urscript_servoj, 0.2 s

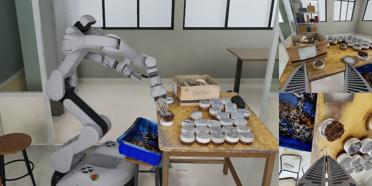R joints 50 -18 -122 -99 6 -56 58, 604 -125 103, 39 -27 -88, 85 48 22, 3. L joints 128 -4 -9 -164 -5 17 -5, 336 269 183, 93 2 -38, 2 -100 -1, 119. Camera 1021 -1732 843, -32 88 -34, 94 34 0
servoj([0.8752, -0.3221, -2.1360, -1.7289, 0.1041, -0.9828, 1.0131]) # right
rq_move(248) # right
servoj([2.2397, -0.0659, -0.1594, -2.8541, -0.0911, 0.3052, -0.0930]) # left
rq_move(2) # left

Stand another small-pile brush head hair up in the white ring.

servoj([0.9301, -0.2483, -2.2248, -1.8681, 0.0212, -1.0374, 0.9921]) # right
rq_move(255) # right
